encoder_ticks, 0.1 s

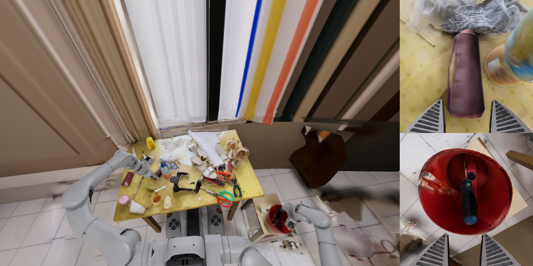R joints -157 -49 78 -113 -50 62 55, 220 -642 3, 29 -24 -93, 64 77 0, 45. L joints -36 63 128 -99 -103 62 -4, 523 277 39, 18 -21 -96, -51 -85 9, 64. Camera -77 -61 1121, 69 -3 -72, -6 -100 -3
257,1491,2934,762,1479,2758,2677,45,1641,2760,3505,927,879,2759,1999,64

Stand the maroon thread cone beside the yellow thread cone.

257,1491,2934,762,1479,2758,2677,46,1654,2755,3505,930,881,2739,2003,66
